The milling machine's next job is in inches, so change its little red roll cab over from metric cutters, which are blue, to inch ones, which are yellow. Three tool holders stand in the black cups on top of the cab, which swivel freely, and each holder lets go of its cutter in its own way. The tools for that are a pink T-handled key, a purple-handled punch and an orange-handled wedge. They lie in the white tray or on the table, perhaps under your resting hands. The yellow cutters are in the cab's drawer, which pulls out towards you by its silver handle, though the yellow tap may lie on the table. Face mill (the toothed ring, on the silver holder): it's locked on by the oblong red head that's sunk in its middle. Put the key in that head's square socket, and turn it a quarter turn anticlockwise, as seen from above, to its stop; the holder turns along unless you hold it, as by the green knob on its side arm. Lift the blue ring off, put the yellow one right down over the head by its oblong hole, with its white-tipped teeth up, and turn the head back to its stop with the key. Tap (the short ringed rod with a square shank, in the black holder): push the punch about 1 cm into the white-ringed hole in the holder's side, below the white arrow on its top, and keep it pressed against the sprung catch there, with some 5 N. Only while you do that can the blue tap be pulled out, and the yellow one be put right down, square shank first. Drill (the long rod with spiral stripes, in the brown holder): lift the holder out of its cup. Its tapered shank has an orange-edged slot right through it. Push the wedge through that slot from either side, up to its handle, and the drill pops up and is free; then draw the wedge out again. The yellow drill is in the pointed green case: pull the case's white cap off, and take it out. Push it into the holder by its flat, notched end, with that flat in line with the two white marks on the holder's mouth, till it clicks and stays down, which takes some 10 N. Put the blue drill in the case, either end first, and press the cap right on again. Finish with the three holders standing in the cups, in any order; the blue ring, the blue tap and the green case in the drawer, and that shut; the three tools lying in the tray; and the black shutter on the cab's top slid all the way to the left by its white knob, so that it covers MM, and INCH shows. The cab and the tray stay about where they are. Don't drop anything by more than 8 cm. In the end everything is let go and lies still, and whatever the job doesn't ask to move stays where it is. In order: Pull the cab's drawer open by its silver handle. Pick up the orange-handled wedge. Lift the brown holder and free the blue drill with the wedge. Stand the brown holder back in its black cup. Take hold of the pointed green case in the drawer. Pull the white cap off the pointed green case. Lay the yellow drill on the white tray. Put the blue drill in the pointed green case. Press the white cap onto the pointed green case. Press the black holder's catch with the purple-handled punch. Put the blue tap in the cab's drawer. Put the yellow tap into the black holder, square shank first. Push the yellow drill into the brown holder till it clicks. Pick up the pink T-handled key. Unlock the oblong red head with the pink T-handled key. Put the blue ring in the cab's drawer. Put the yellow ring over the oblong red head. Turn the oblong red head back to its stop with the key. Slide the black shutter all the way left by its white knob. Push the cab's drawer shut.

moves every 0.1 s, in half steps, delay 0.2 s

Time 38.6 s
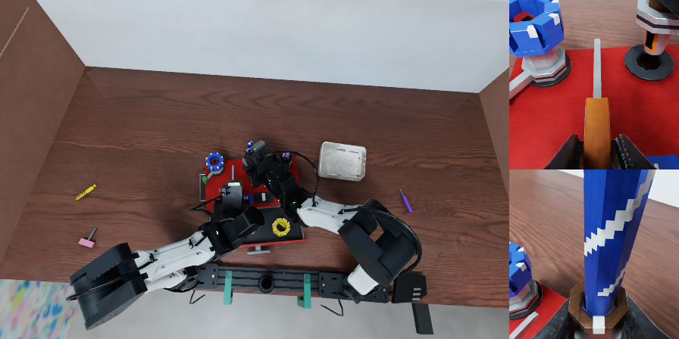C568 R502703346451534580585498553028 L487715320498552585600498504014

R502520498502508498490
R498522504
R495524510502504502490
R493532512502502502490
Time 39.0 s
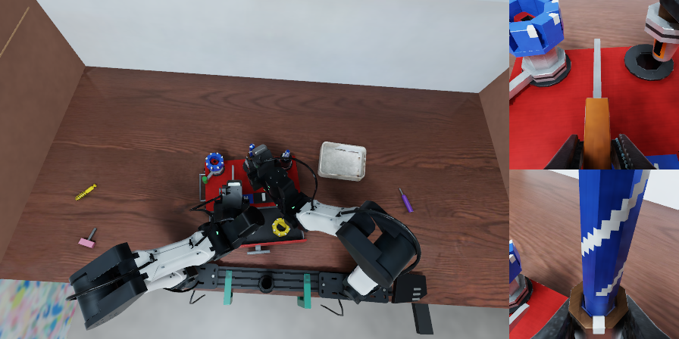C568 R503704345455533583587496549028 L487715320498552585600498503014

R495538508
R494536506498502500490
R493526509500502502490
R493526509
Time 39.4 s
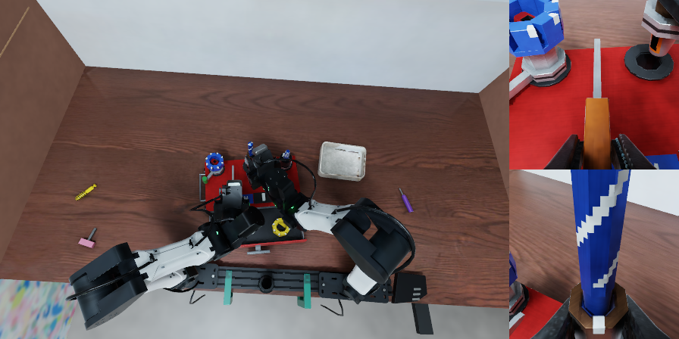C568 R503704346455530584588496548028 L487715320498552585600498503014

R492530505
R492526505
R492524505
R492524505
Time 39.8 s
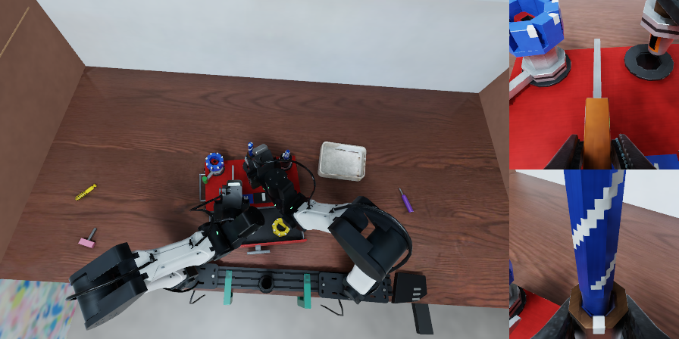C568 R503704347456529585588496547028 L487715320498552585600498503014

R492524505
R492520503
R494506502
R494496502
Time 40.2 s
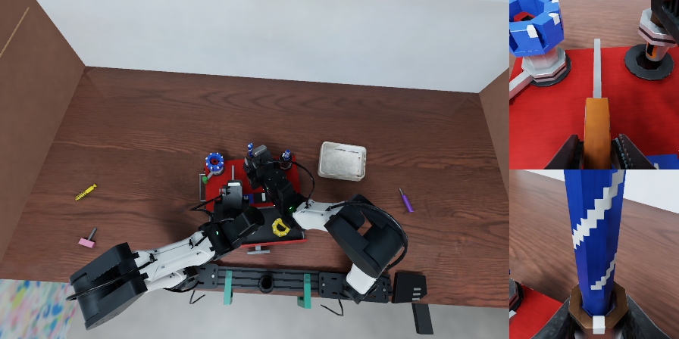C568 R503708347457531585588496547028 L487715320498552585600498503014

R494492502
R494494502
R494496502
R494494502
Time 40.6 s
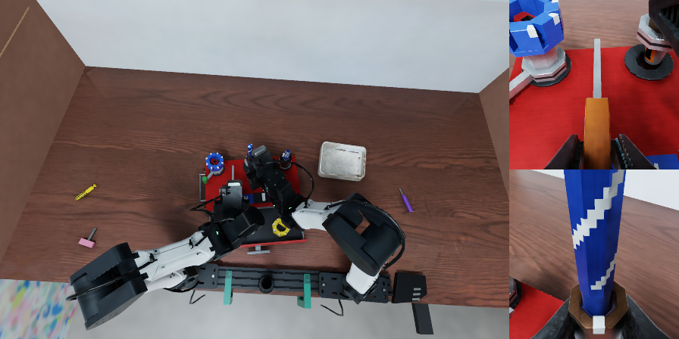C568 R503708347456530585588496547028 L487715320498552585600498503014

R496496502
R498496502
hold
hold
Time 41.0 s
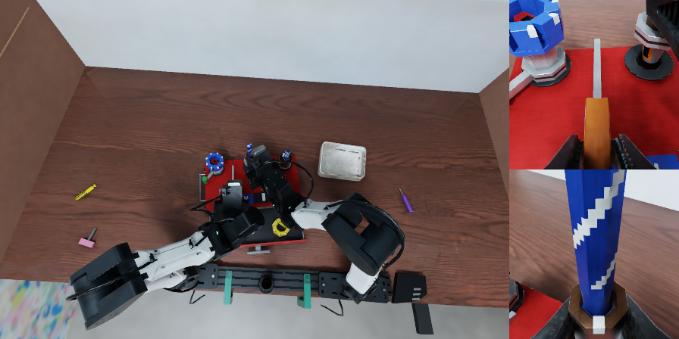C568 R502708347456530585588497547028 L487715320498552585600498503014

hold
R500506498
R502514496
R502524494500498498490
R503534492
R505544490500498496490
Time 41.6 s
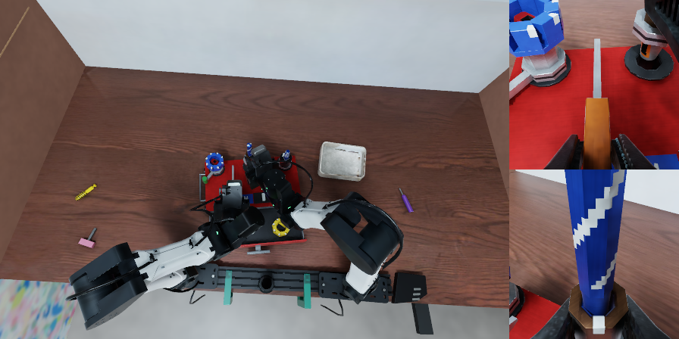C568 R501707348456528585588497547028 L487715320498552585600498503014

R507548489
R509556485496498494490
R511562483493498490490
R513562483491498489490
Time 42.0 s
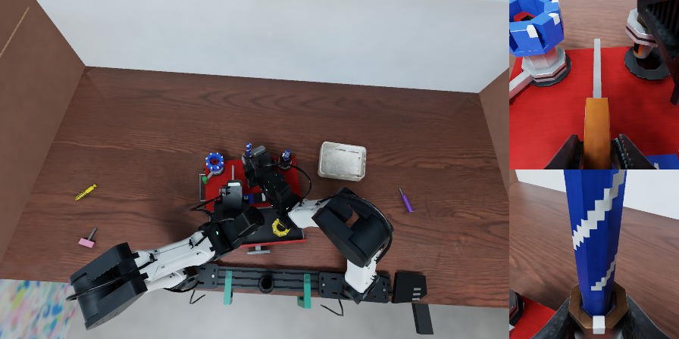C568 R500708349455522586588499547028 L487715320498552585600498503014

R515562481489498487490
R515562481487498487490
R515562481487498485490
R517562481487498485490
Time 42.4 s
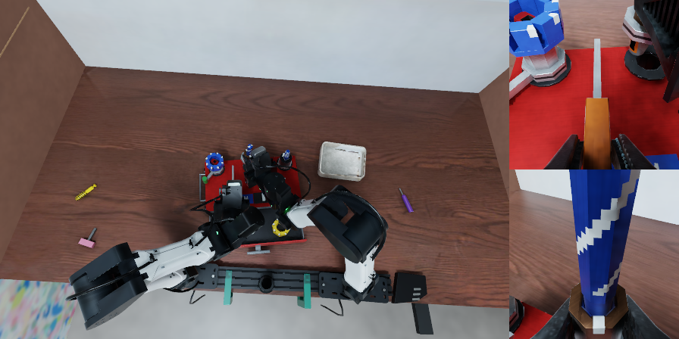C568 R500708349454519587588500547028 L487715320498552585600498503014

R515562481487498485490
R515560481487498485490
R515558481487498485490
R513552483489498487517
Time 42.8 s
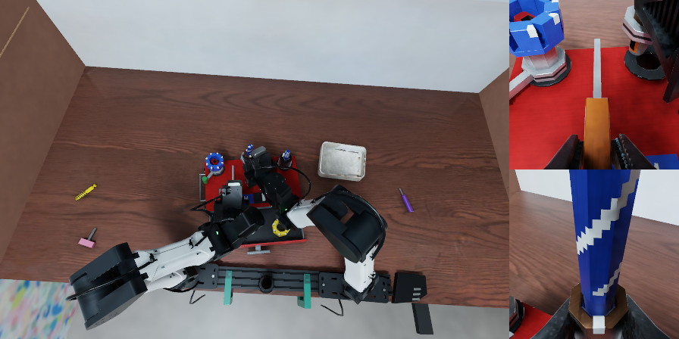C568 R500708349454518587588500547028 L487715320498552585600498503014

R513550485489500487517
R513550485489500487514
R510526495495502492500
R510520499496502494500
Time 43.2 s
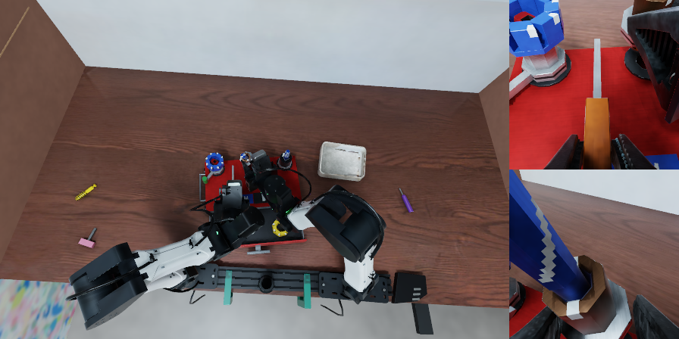C568 R500712347453523585587498549044 L487715320498552585600498503014

R510520499496502494500
R510514499
R510506497498502496500
R517496485498502498500
R524488472498502500500
R541476457500500502500 L508492501500502496490
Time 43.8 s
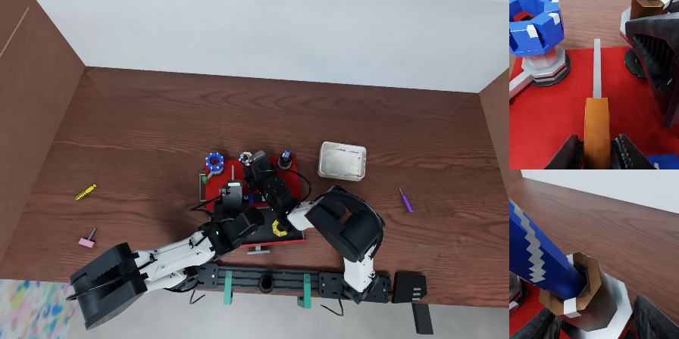C568 R500712346453523585587498549045 L487715320498552585600498503014

R549462451 L516484503501504492490
R528426474513500513500 L516484505501504492490
R535424482513494513500 L524464500499508490490
R549420485515490513500 L532444496497512488490
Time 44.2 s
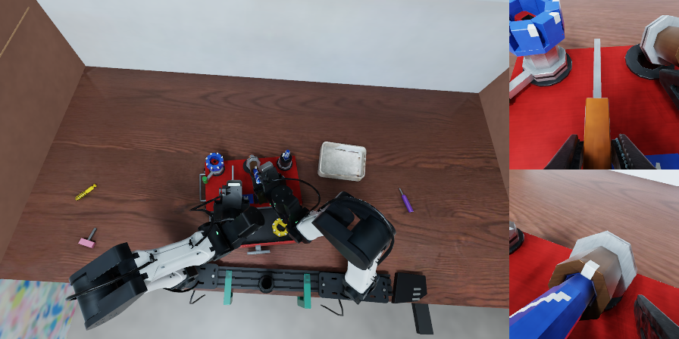C568 R508718336454533583587496550045 L487715319498552585600499503014

R559414484517486515500 L542424497499516484490
R553414482519480515500 L548410493499520484490
R551422479519474515500 L539408485493524492490
R551430477519470513500 L535406480492526497490
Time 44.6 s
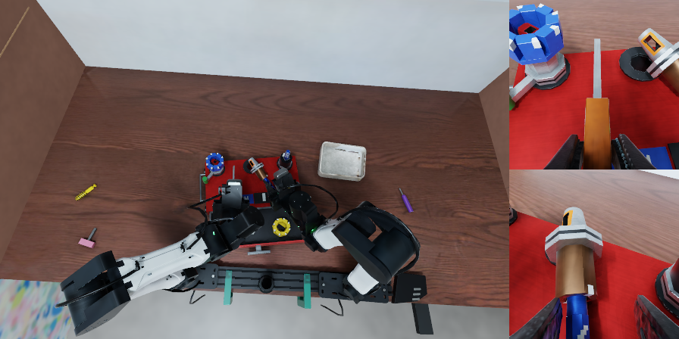C568 R522717331453535581586497551045 L488709317502555584600498499014

R525430484519472513500 L535422488496522494490
R521434481521468513500 L540434491492522499490
R530438476523466511500 L537446490486526507490
R546446471523464511500 L543442489485528509490
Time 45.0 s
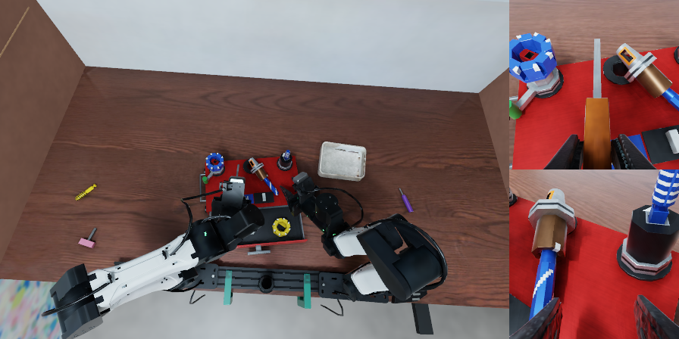C568 R532716327445536576581500559045 L490699314507560580599501490014

R544444463525456510500 L556452500485532509490
R539448455525448508500 L569460512483534509490
R523444458529448508500 L565472514485532509490
R502444464532450506500 L572478521484534507490
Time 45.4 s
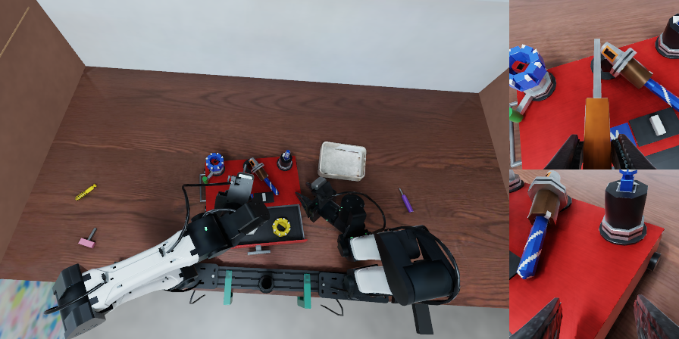C568 R546719321438537569575506566045 L496693313512567573597507477014

R488452471532454502500 L580480527486538505490
R489452483532462500500 L578478527488536501490
R492444505536474500500 L584480529490538499490
R495436522540484499500 L590480534490540499490
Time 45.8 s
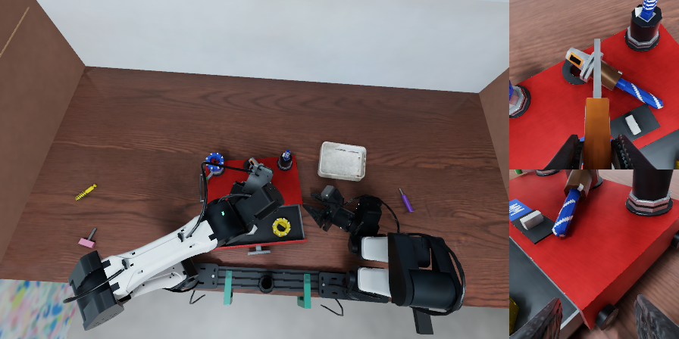C568 R547721312424537554562512578045 L506693317517574565592512462014

R498438530536490500500 L584478533492536497490
R502442532532492500500 L586482534492538497490
R502444532530494498500 L591482538492540495490
R502446532530496498500 L587484538494538494490
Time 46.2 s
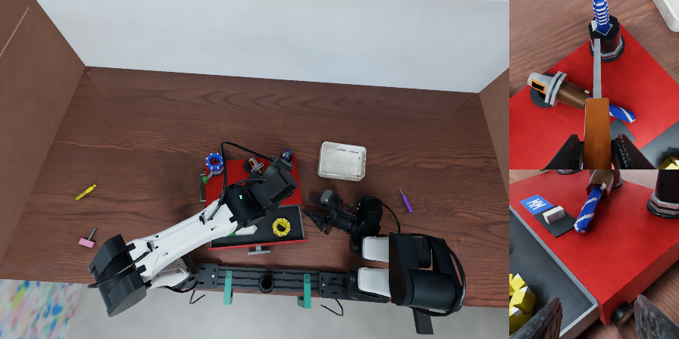C568 R546720311421534552557508582045 L517694321524579556584512447014

R502458524522498499500 L587488536493540492490
R501476514512498501500 L591488538493542492490
R503486508506500500500 L587486538495540490490
R502492506 L587492540495542490490
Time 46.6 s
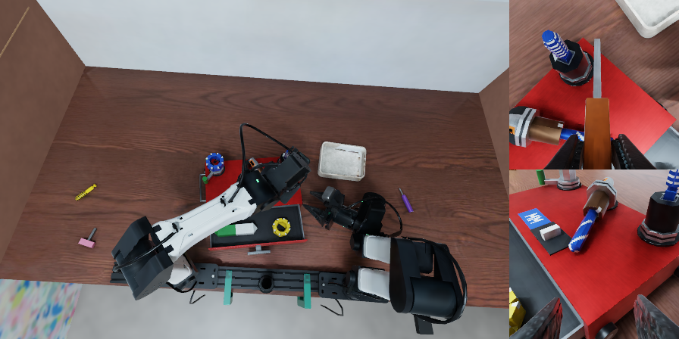C568 R546714315421528554556499583045 L528696326531582548574510434014

R500496502 L589494542495544488490
L583494541495540488490
L583498539495542488490
L585498541497544486490
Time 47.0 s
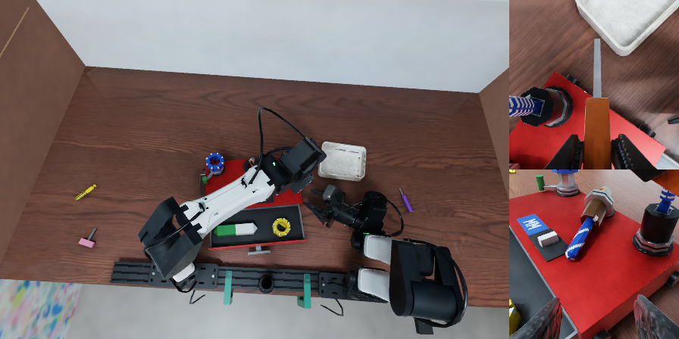C568 R546713315421527554556497583045 L540699332538584538562507422014

L577498537497540486490
L577502539497542486490
L581502543499544484490
L575500541499540484490
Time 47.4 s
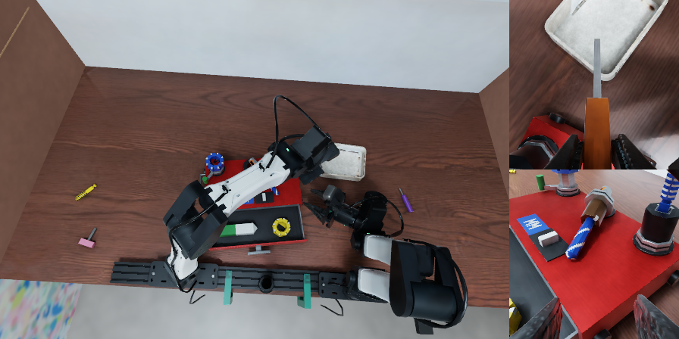C568 R546713315421527554556497583045 L551703338546584528547504412014

L571508537499542482490
L575508541499544480490
L567504538499540480490
L562508532501540480490
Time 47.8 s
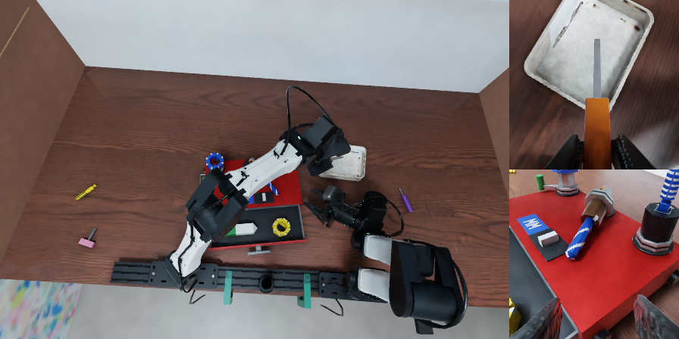C568 R546713315421527554556497583045 L562707344554582518531501405014

L558506526501538480490
L554502525503536480490
L539498519501530482490
L527500516501524484490
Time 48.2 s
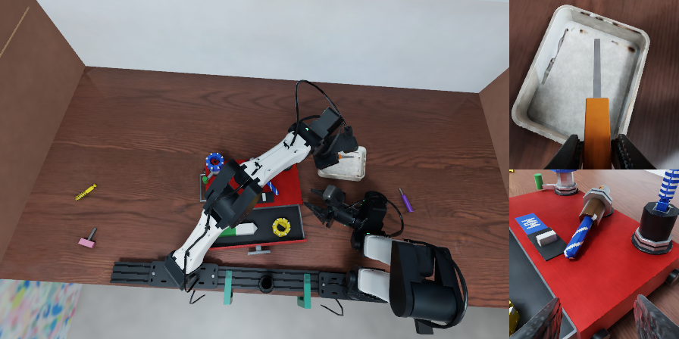C568 R547713315421528555556497583045 L570713348559580509516500401014

L519500515503518486490
L517502515503514488490
L517502515503512488490
L517502517503512488490
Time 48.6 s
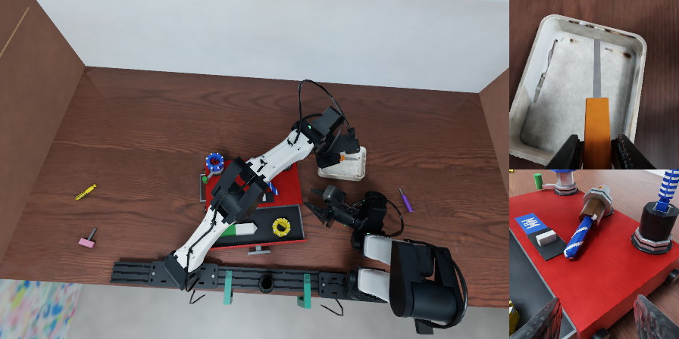C568 R547713315421528555556497583045 L572716349561579505508500400014

L515494515503510488490
L513492513503508488490
L511492511503508488490
L507498508501508490490
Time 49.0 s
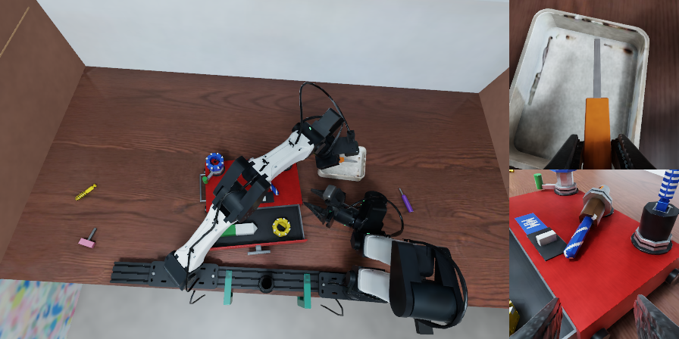C568 R547713315421528555556497583045 L573718349561579504506501400014

L502500506499506490490
L502502504497506492490
L500500502495506492490
L502494504497506492490
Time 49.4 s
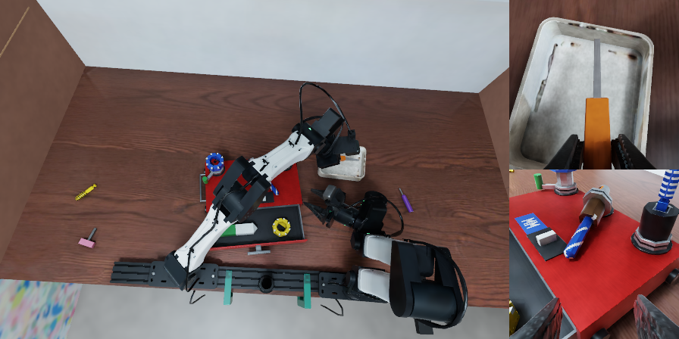C568 R547713315421528555556497583045 L574719350562578505506502400014

L502496504497506492490
L502494504497506492490
L500496504498506494490
L500498506498504494490
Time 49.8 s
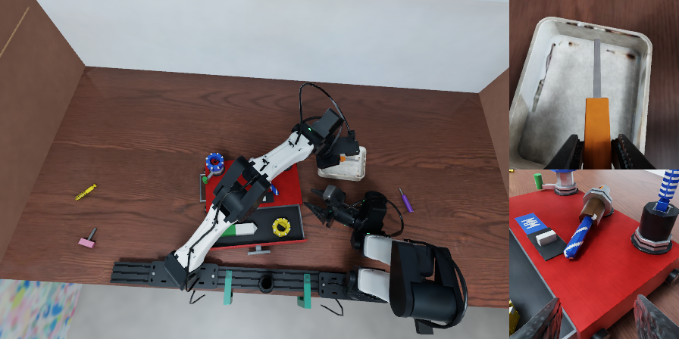C568 R547713315421528555556497583045 L574718350563577504504501400014

L502498504
L504500502
L504500500
L504498502
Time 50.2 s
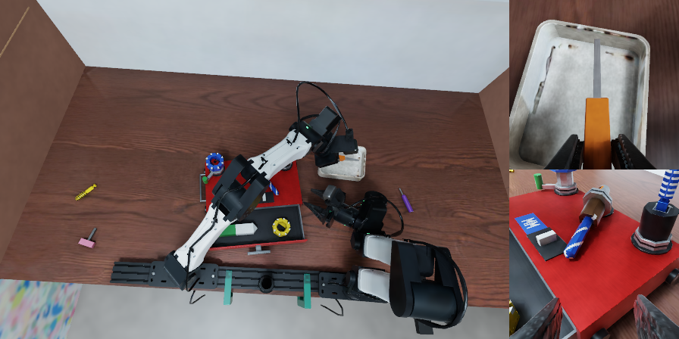C568 R547713315421528555556497583045 L574718350565576502503500400014

L502498502
L502496502
L502494502
L502494502
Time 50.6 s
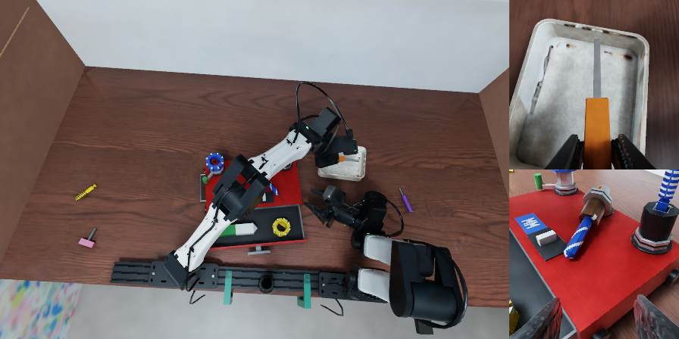C568 R547713315421528555556497583045 L574719350565576501503500400014

L502502500
L500512498500500502490
L496528494
L493544492498502504490
L491560491498502506490
L487574487495502508490
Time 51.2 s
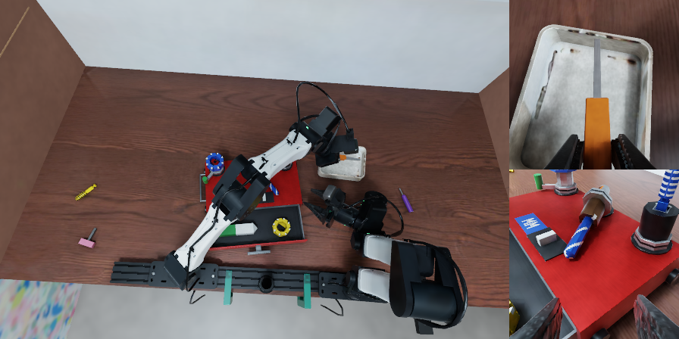C568 R547713315421528555556497583045 L575718351567574503503502400014

L487572485495502508490
L489564487494500506490
L489546489496500506490
L489536489496500506490
